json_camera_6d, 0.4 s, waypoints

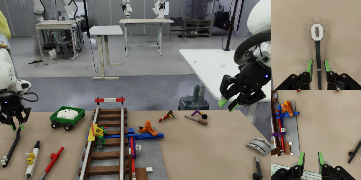R 289 49 629, -38 72 58, 92 37 15, 28. L -514 166 873, 0 91 42, 98 -10 20, 25. Camera 557, -1 -90 -43
{"right": {"position": [0.289, 0.049, 0.629], "rotation": [0.106, -0.593, 0.798, 0.919, 0.365, 0.150], "gripper": 0.028}, "left": {"position": [-0.514, 0.166, 0.873], "rotation": [-0.221, -0.411, 0.884, 0.975, -0.097, 0.199], "gripper": 0.025}}

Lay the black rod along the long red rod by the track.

{"right": {"position": [0.289, 0.049, 0.629], "rotation": [0.110, -0.580, 0.807, 0.916, 0.374, 0.144], "gripper": 0.027}, "left": {"position": [-0.514, 0.173, 0.878], "rotation": [-0.219, -0.414, 0.884, 0.976, -0.096, 0.197], "gripper": 0.025}}
